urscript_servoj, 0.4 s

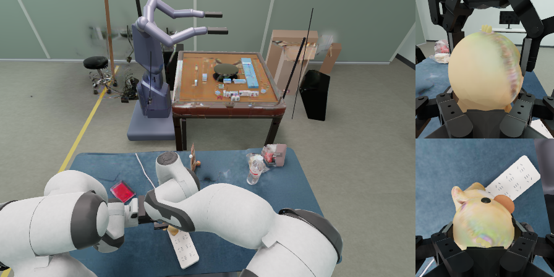R joints 11 -10 30 -140 6 131 97, 351 56 217, 0 0 -100, -96 27 0, 77. L joints -36 2 43 -162 -92 102 118, 351 62 172, 20 -96 -21, -98 -21 1, 69. Camera -89 -42 1081, 70 -4 -71, -3 -100 4
servoj([0.1920, -0.1693, 0.5161, -2.4354, 0.1098, 2.2837, 1.6890]) # right
rq_move(24) # right
servoj([-0.6323, 0.0418, 0.7456, -2.8214, -1.6080, 1.7724, 2.0558]) # left
rq_move(47) # left

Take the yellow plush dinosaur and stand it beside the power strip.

servoj([0.1936, -0.1698, 0.5185, -2.4330, 0.1102, 2.2810, 1.6839]) # right
rq_move(0) # right
servoj([-0.6306, 0.0415, 0.7463, -2.8228, -1.6096, 1.7699, 2.0567]) # left
rq_move(168) # left
